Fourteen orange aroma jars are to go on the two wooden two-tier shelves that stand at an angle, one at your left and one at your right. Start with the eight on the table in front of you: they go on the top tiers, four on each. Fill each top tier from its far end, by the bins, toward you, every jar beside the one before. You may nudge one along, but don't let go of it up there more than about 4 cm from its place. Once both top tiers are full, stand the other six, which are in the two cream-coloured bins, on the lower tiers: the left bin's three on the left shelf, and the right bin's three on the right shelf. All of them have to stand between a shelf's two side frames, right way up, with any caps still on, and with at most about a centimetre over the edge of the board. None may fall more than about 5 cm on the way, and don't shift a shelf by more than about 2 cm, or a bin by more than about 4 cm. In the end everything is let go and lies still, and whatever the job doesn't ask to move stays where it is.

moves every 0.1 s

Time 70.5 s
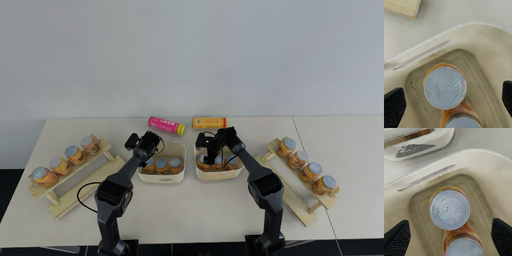C556 R526739366476597510528497596083 L445737364475595518541493591093

R502503500 L500503499
R502502500 L500502499
hold
hold
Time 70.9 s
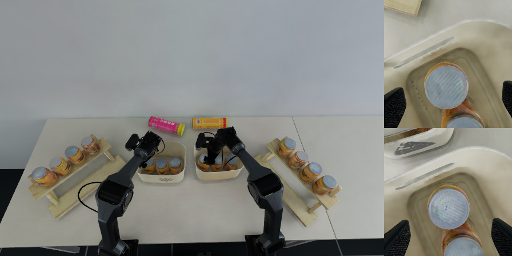C556 R526739366477597510527497596083 L445737364475595517541495591093

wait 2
R495512501500499500500 L500513500498500500500
R490523503499497500500 L502526500495499501500
R490531503 L502533500495499501500
R494533501 L501534500497499500500
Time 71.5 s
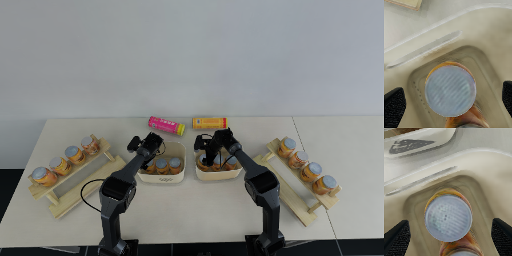C556 R525746367478597508525498597083 L445745363473596511539500592093

R496526500 L501526501
R497520500 L501521501
R497513500 L500515501
R497510499 L499511500
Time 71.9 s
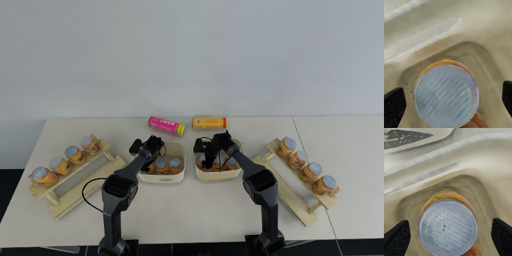C556 R525753367478597508524497597083 L446751364474596511539500592093

R497506499500501501494 L499507500500501500494
R497504498500501501494 L498505500500501500494
R497502498 L498503500
R498502498 L498503500
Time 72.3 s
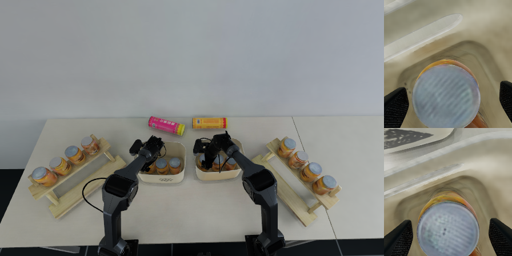C556 R524754367478597509524497597078 L446751364474596511539500592087

R499501498 L498503500
R499501498 L498503500
R498500499499501501492 L498502500500501501493
R498499500500500501492 L499501500500501501493
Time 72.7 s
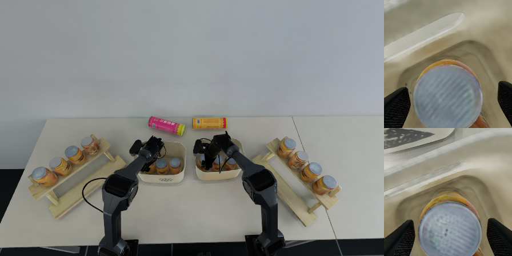C556 R524754367477597508524498597072 L446752364474596511540500592083

hold
hold
hold
hold
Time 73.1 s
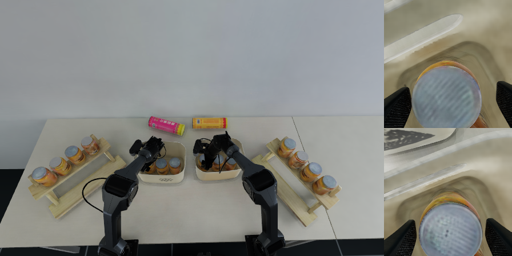C556 R524754367477597508525498597070 L446752364474596512540500592081

R500499500500500500460 L500500500500500500460
R500499500500500500460 L500500500500500500460
R500500500500500500460 L500500500500500500460
R500500500500500500460 L500500500500500500460
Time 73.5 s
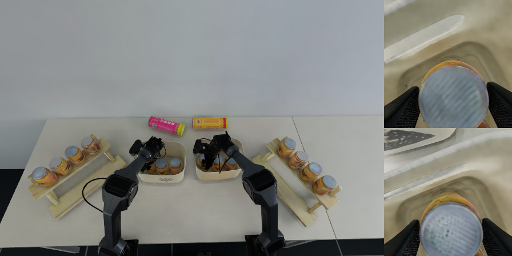C556 R524754367477597508525498597062 L445752364473596511540500592062

R500500500500500500460 L500500500500500500460
L500500500500500499460
R500489500 L500490500
R500479500 L500479500
R500468499 L501468500502500499490
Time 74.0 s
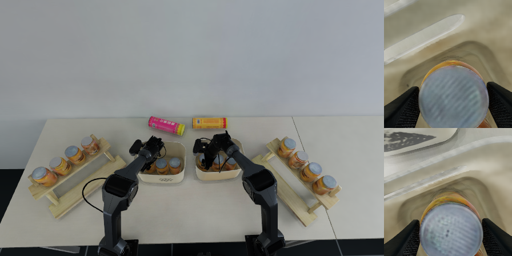C556 R524752366477597507524499597062 L445751363473596510541501591063

R501459500 L501457501504499499490
R501465501 L501463502505499498490
R501476501 L502473503504500498490
R502486502 L502483502503500499490
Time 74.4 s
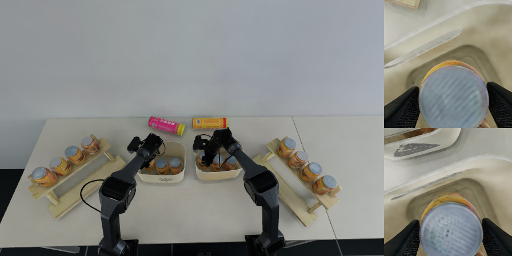C556 R523745366477597506524499597062 L445744363473596512540499592063

R502490501 L502487502
R502491502 L502487502
R501490502 L502487502
R501491502 L501489502
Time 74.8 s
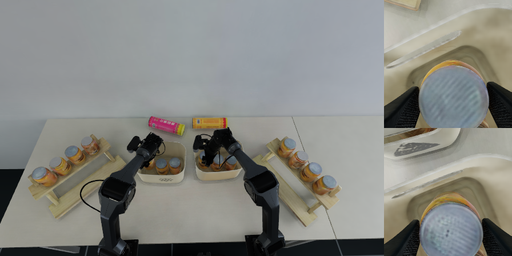C556 R524744366477597507524499597062 L445742364473595513540498592063

R501493502 L501492501
R500497501 L501496501
hold
hold
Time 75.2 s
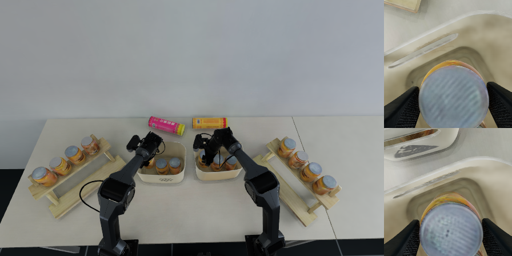C556 R524743366477597508524498597062 L445741364474595514540497592063

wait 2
R500486499501503501490 L500491500502501499490
R500473498501505502490 L500480501505502499490
R504457497503510504490 L499468502508503498490
R508448496505514505490 L499461502509505498490
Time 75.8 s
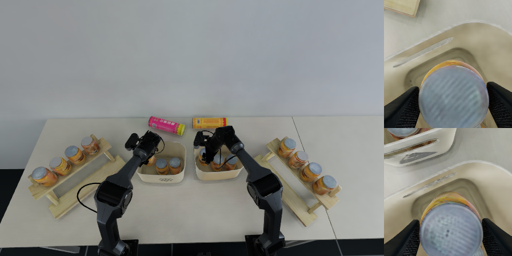C556 R524734365475596511531497595062 L445734364476595521541491591063

R517450494505518505490 L498455501510508498490
R525456494505520505490 L498451499511510498490
R533468494503521504490 L494453497510512499490
R537477494501521503490 L490457495508514500490
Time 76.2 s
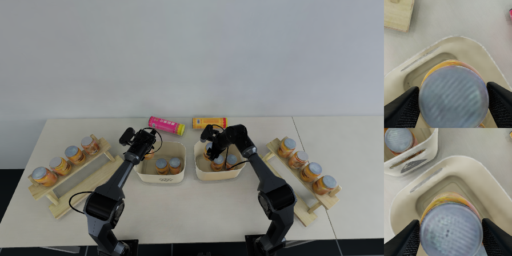C556 R530718363474594523551493586062 L445718364482592534551479584063

R538482494500521502490 L484468494505515503490
R539484494500521502490 L477476493503514504490
R540486494500522502490 L472485493500514506490
R541488494501522502490 L469490493499514506490
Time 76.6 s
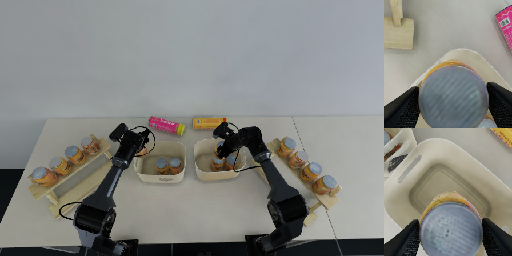C556 R542712360478593529570494571062 L438708362484590539564479574063

R542491494500522501490 L468495493498513507490
R543493494500522501490 L467498493497513507490
R544495495500522501490 L467501494497513506490
R544497494500523501490 L467503495496513506490
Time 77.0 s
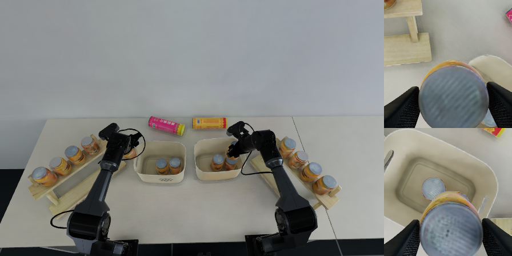C556 R555708357484593535585495552062 L427707359483591537575488565063

R544499494500523501490 L467506495496513505490
R544500494500523501490 L468508496496513504490
R545503495499523501490 L468511497495513503490
R545505495499523501490 L469513498495512503490
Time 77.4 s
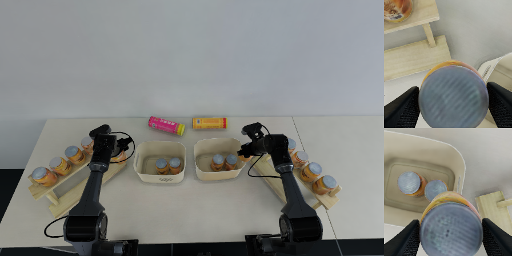C556 R569707355493593537596497528062 L416709357484593533584496554063

R545508495498523501490 L470515498495512502490
R544510495497523501490 L472519499494512501490
R543514496496523500490 L473524500494511500490
R542518496495523500490 L474527500494510499490
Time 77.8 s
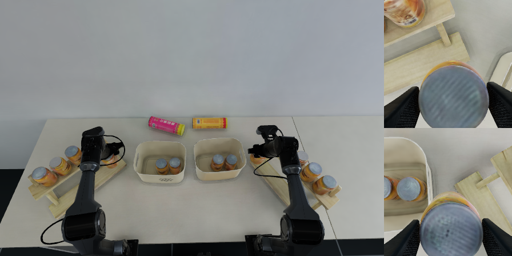C556 R582709352501594535600498503062 L406713355486595528590500544063

R540525496493523501490 L475530500496510499490
R537530497492523501490 L476530501498509500490
R532537499492521501490 L478532503500509500490
R529540500493520501490 L479532504501508500490
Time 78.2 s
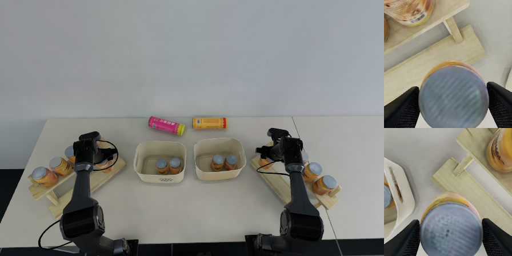C556 R592717350507596526598499478062 L399722354489596525594502534063

R526543503496518501490 L480534504501507500490
R523544504498516500490 L481534505502506500490
R519543505499513500490 L484533505502504500490
R516539505500510500490 L487529506502503500490
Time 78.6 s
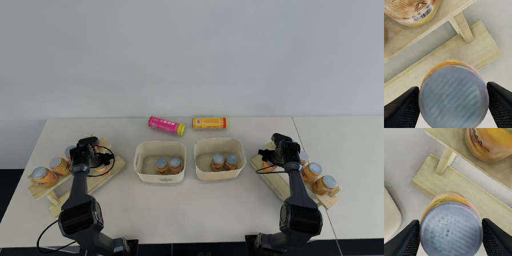C556 R597729351510597522592499462062 L394731354491596526596502527063

R513533505500508500490 L490524506
R511528505500505499490 L492520506
R510524504499503499490 L493517505
R509521503 L494515504
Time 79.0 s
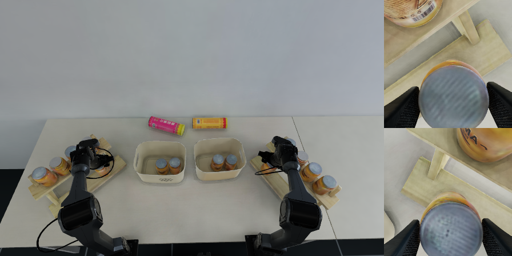C556 R600737352511597521590499457062 L392736355491596527597502525063

R508519502499502499490 L495513504
R506515501 L496511503
R506514502 L497511503
R506515502 L496512503
